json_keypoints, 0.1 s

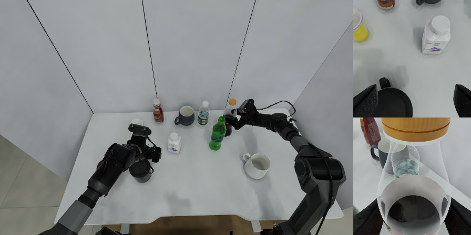R 488 -189 162, 57 67 -48, 76 -65 0, 61. L 288 184 213, 54 -20 -82, -31 -95 2, 81. Camera -63 68 844, 63 0 -78, -2 -100 -2
{"right": {"points": [419.3, -268.7, 218.5, 457.3, -162.3, 161.4, 518.7, -214.8, 161.6]}, "left": {"points": [223.3, 207.3, 311.5, 272.4, 135.9, 214.5, 303.5, 231.6, 212.0]}}

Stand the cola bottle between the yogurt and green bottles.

{"right": {"points": [422.6, -261.3, 274.7, 466.1, -156.5, 222.2, 520.0, -202.0, 223.4]}, "left": {"points": [223.3, 207.3, 311.6, 272.2, 135.4, 214.6, 303.7, 232.0, 212.1]}}
